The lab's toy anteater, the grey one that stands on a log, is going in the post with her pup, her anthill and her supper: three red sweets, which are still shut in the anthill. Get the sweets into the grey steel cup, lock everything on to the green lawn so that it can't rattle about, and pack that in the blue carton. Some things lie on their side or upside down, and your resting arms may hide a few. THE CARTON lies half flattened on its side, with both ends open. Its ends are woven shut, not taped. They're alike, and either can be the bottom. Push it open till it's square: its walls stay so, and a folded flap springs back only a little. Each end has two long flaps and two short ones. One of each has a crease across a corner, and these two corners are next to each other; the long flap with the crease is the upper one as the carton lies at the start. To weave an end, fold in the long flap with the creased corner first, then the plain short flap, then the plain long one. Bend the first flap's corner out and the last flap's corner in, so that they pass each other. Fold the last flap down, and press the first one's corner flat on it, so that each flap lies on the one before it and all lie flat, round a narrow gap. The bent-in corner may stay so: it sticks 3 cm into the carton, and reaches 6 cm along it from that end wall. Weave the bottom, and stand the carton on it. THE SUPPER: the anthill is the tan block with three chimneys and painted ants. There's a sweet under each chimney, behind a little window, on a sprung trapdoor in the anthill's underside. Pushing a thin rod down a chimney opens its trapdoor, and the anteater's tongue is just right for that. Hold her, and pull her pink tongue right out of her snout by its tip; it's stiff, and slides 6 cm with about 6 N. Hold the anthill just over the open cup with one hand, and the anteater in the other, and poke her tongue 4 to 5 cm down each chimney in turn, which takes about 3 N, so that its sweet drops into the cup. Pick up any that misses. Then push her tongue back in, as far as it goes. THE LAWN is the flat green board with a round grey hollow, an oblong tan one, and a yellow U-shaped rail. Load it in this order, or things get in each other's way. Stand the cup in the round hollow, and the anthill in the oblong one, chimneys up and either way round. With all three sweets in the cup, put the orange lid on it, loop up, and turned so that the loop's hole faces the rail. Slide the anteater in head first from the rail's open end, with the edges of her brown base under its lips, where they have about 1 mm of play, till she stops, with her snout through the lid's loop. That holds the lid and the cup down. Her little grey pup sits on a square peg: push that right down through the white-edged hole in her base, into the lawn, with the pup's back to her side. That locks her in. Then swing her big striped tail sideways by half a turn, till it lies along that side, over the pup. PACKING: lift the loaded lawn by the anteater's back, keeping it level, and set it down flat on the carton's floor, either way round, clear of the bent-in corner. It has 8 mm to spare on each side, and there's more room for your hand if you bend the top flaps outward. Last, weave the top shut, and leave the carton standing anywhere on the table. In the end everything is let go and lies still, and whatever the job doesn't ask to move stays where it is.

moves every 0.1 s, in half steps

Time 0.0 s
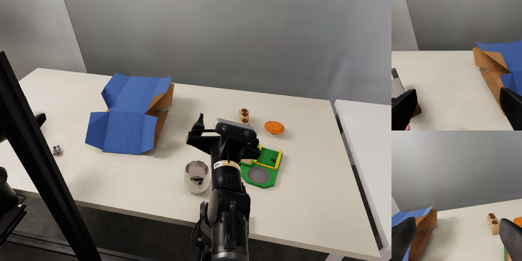C540 R517601380504497600596528497100 L381617410521520596598499479100

R490494509492494494485 L509482520489500496486
R479488517485488487485 L517462543479502491486
R474482521482486484493 L520446551479502489493
R473482523481484480487 L520442565484502483488
R471486525479484480487 L522452573483496481488
